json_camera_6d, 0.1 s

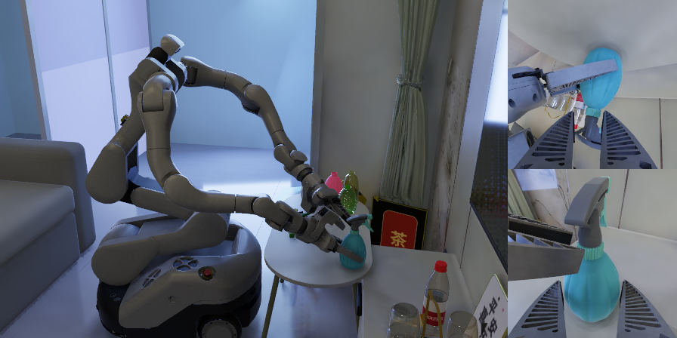R 344 292 1676, 78 43 46, 33 34 -88, 103. L 326 196 1667, 49 65 -58, 76 0 65, 48. Base. Camera 901, 0 -94 -34
{"right": {"position": [0.344, 0.292, 1.676], "rotation": [0.537, -0.835, -0.120, 0.332, 0.340, -0.880], "gripper": 0.103}, "left": {"position": [0.326, 0.196, 1.667], "rotation": [-0.419, 0.762, 0.494, 0.761, -0.002, 0.649], "gripper": 0.048}, "base": [0.000, 0.000, 0.000]}

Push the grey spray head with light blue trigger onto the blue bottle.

{"right": {"position": [0.341, 0.293, 1.678], "rotation": [0.539, -0.834, -0.117, 0.335, 0.340, -0.879], "gripper": 0.111}, "left": {"position": [0.316, 0.170, 1.691], "rotation": [-0.452, 0.815, 0.361, 0.705, 0.079, 0.705], "gripper": 0.050}, "base": [0.000, 0.000, 0.000]}
